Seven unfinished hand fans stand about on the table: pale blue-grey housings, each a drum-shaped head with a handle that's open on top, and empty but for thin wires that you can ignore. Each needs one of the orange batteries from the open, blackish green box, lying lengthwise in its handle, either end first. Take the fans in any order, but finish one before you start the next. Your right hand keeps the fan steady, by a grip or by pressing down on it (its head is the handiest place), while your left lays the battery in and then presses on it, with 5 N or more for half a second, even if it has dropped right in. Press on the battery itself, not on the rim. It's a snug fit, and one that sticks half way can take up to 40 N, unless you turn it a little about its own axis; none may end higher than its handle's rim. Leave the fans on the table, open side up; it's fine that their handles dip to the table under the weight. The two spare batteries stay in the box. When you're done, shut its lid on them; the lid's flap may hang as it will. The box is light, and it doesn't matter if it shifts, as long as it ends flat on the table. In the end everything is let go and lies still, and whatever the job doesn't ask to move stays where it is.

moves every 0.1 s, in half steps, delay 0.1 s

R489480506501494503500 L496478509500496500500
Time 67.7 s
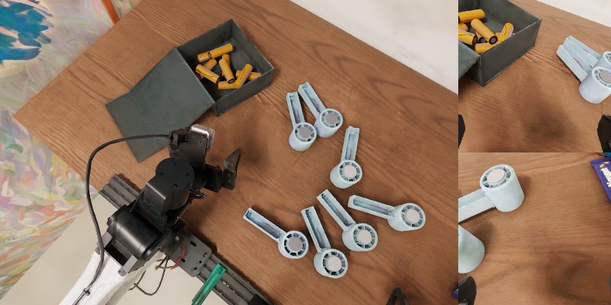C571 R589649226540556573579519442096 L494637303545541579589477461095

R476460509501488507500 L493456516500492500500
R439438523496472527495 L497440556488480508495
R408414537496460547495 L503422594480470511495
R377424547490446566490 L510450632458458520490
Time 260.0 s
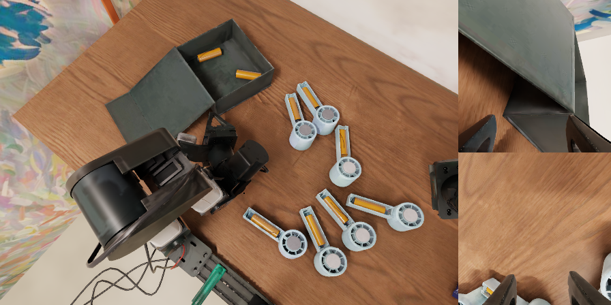C571 R603637286526584548517545412038 L487656325472531591522410537050

R508488502 L499496502
R506492501 L499496502
R504492502 L499496502
R504492502
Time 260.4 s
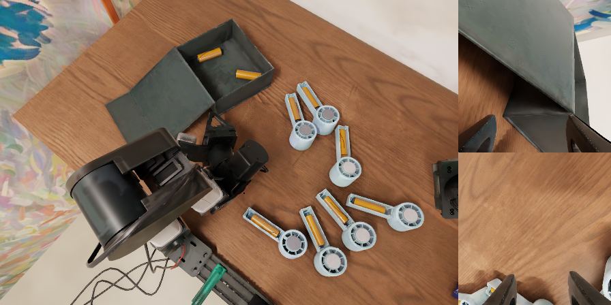C571 R604636286527583549517546413038 L487656325472531591522410537050

R504492502
R504492502
R504492502 L490492517502492495500
R504492502 L480488535505486489500
R504492502 L471492548506482483500
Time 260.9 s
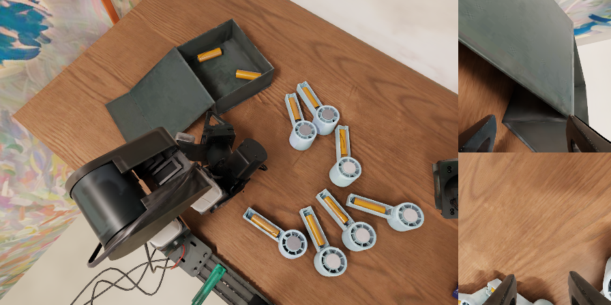C571 R604636286527583549517546413038 L484656326469530590520409537050

R502494501 L471500555502484481500
R503496499 L476514544498490486500
L484514539497494488500
L496512529498498490500
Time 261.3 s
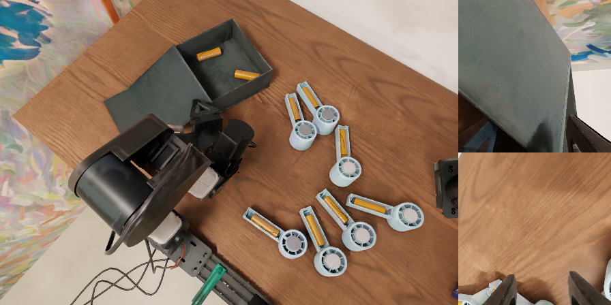C571 R604635287528582550517546413038 L477655333460529587507407535050

L501508522499502493500
L501498512499500497500
L499492506498500504500
L499478497500498515493
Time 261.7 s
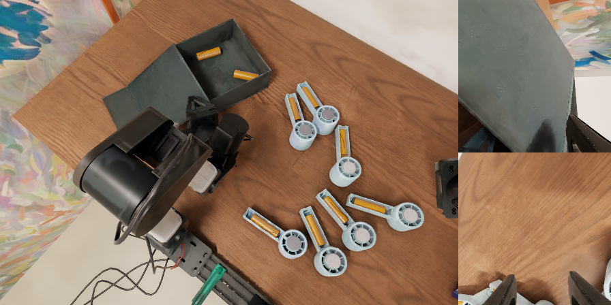C571 R605635287528582550517547413038 L475655335458531585505407536050

L498466490499496526493
L492446483499492541489
L488430479498488552492
L494408489493488563491
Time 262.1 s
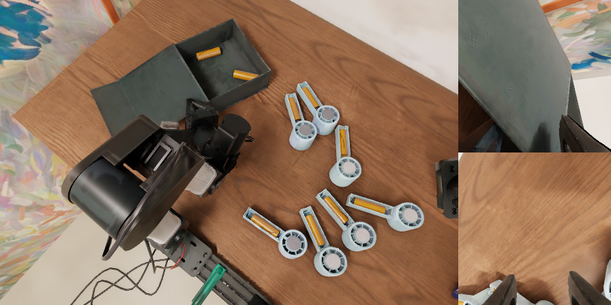C571 R605635287528582550517547413038 L473652333453527584517410539038

L502392496489490572494
L520386509480496579495
L534394518465500585500
L547416526453506588500
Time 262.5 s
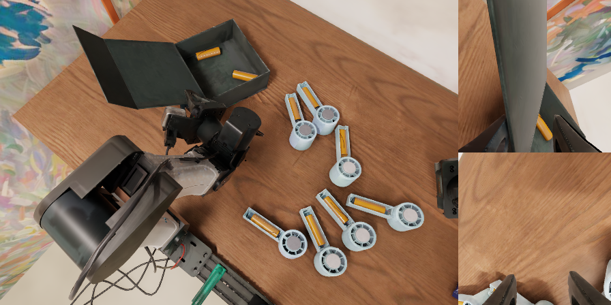C571 R605635287528582550517547413038 L474638333444516581546424546030

L558432531449510589500
L567450537445514587500
L572470540440516587500
L572488540437518585500
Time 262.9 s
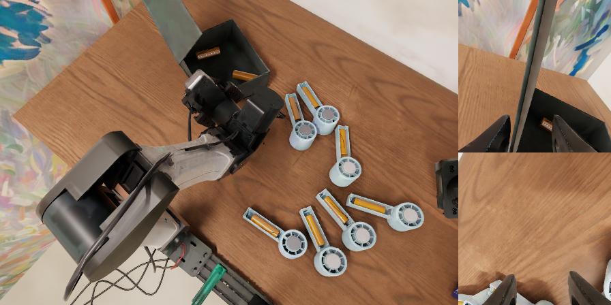C571 R605635287528582550517547413038 L482628338441511580573464558030

L574496540438518584500
L574508540438518582500
L574518540441518581500
L571528537441518581500
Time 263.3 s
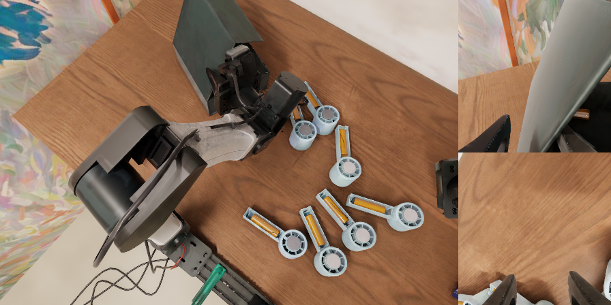C571 R605635287528582550517547413038 L492628344443513581582518555030

L567536535439518580500
L562544528442516579500
L557548524445516572500
L552546517450516565500
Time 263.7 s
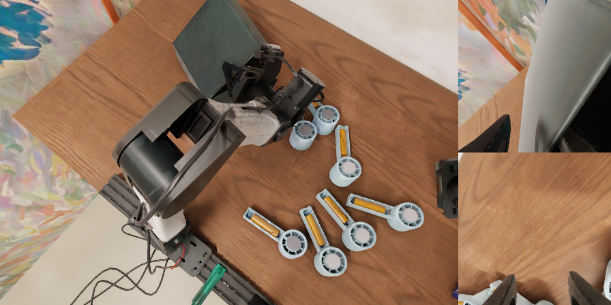C571 R605635287528582550517547413038 L500635350443515581567565536030

L545544512456514557500
L541536508466512546500
L537532506473512536500
L531522503482510525500
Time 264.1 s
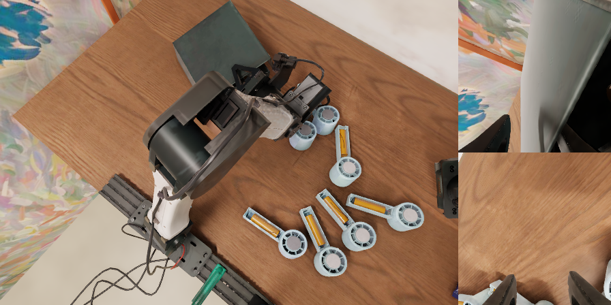C571 R605635287528582550517547413038 L504642351443516580545588514030

L527516504487508518500
L526508492490510513500
L527502479491512509500
L537492458491518511500
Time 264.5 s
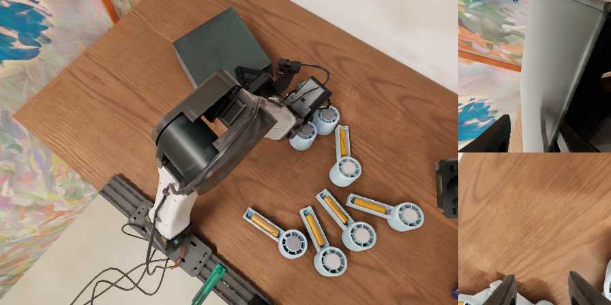C571 R605635287528582550517547413038 L505644351443517581536593506030

L543482440489524515500
L538456445498524505507
L533436458503518497507
L520438470504512495507
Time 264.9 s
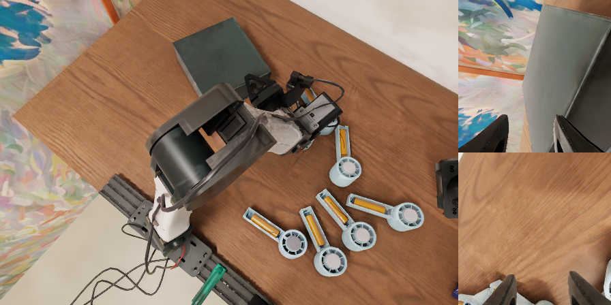C571 R605635287528582550517547413038 L511641344452517586530595498034

L515448476504510495500
L513462482504508495500
L509474484502506496500
L506488487
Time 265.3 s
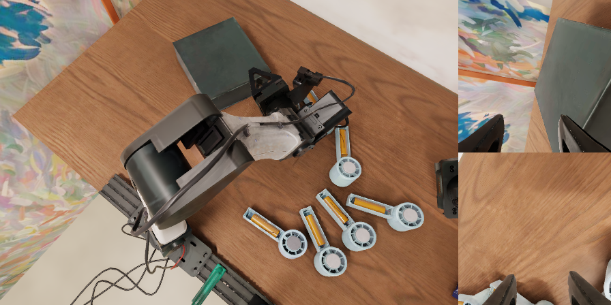C571 R605635287528582550517547413038 L513632341455517588532595498039

L507496490
L507496490
L509496491
L509496491
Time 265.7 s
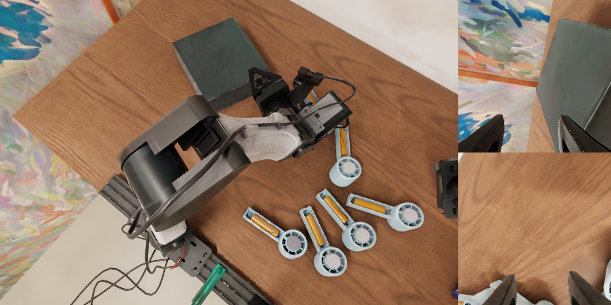C571 R605635287528582550517547413038 L513632341456517588531595498039

L508496493
L508496493
L508496493
L508496493
L508496493
L506498492
L502500495
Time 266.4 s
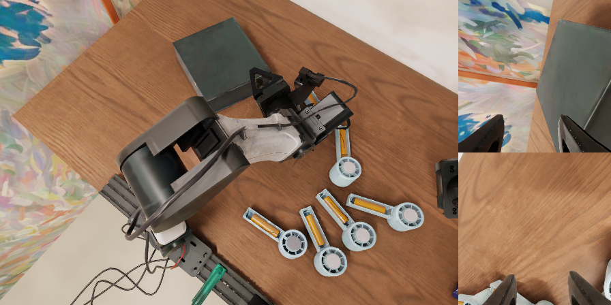C571 R605635287528582550517547413038 L513631340456517588531595498039

L502502496
hold
hold
hold
hold
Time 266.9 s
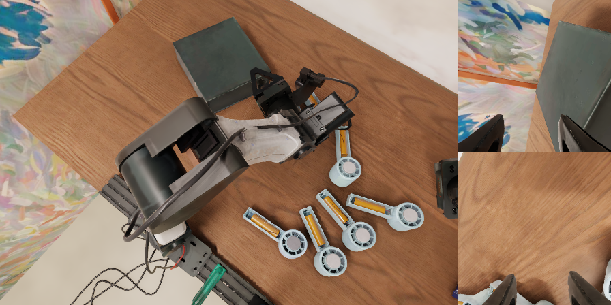C571 R605635287528582550517547413038 L514631340457517589532595498039

hold
hold
hold
hold
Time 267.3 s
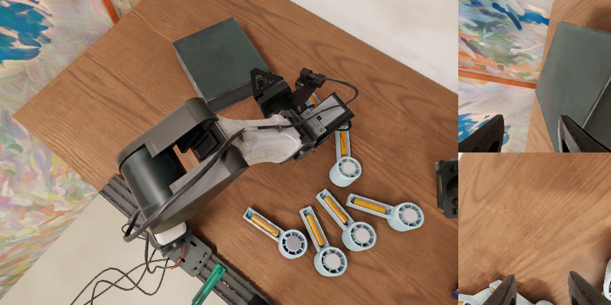C571 R605635287528582550517547413038 L514631340457517589533594498039

hold
hold
hold
hold
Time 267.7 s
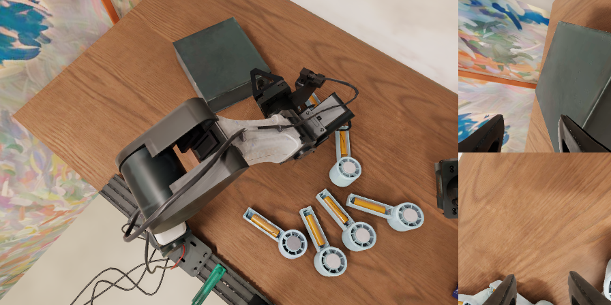C571 R605635287528582550517547413038 L514631340457517589533594498039

hold
hold
hold
hold
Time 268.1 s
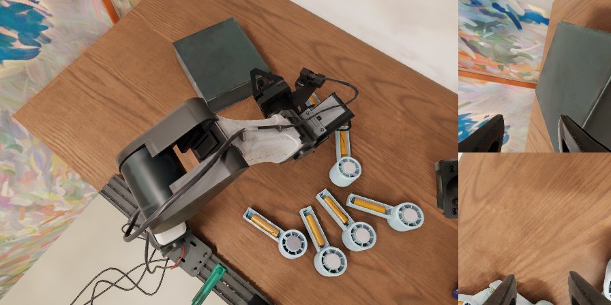C571 R605635287528582550517547413038 L514631340457517589533594498039

done
